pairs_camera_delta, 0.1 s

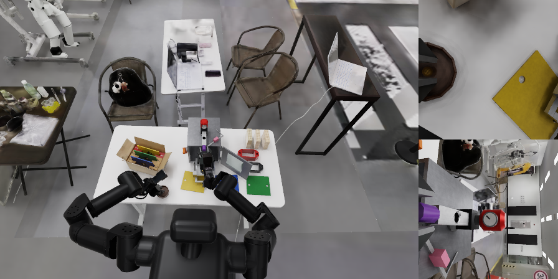R -30 60 1303, -15 -71 68, 99 -11 10, 36. L -295 312 1392, 30 31 90, 59 68 -43, 19. Camera 1380, 2 -55 -83

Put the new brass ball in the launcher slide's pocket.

R: position x=+1 y=-2 z=-1 rotation rx=+0.2 ry=-0.1 rz=+0.1 grip=+5 | L: position x=+6 y=+8 z=+18 rotation rx=-0.3 ry=+0.0 rz=+0.0 grip=-1
